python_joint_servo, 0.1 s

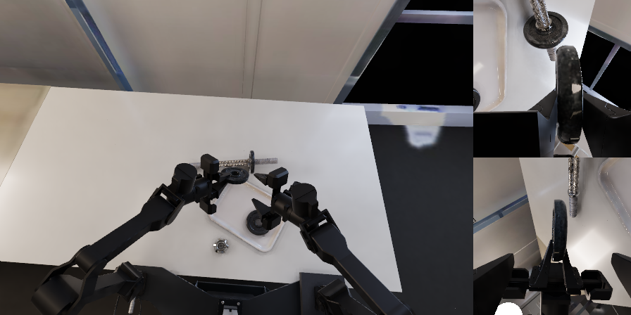R joints 32 69 39 2 -18 110, 288 -62 217, 55 70 -45, -62 -1 -78, 86. L joints -33 82 47 6 17 -110, 326 31 183, 54 -70 -47, 64 -3 77, 13. Camera 58 -8 914, 43 2 -90, 7 -100 1
right.servo_j([0.556, 1.203, 0.680, 0.027, -0.306, 1.913])
right.gripper.move(0.086)
left.servo_j([-0.575, 1.432, 0.817, 0.101, 0.299, -1.914])
left.gripper.move(0.013)

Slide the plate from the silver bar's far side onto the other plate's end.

left.servo_j([-0.573, 1.428, 0.815, 0.107, 0.304, -1.928])
left.gripper.move(0.000)
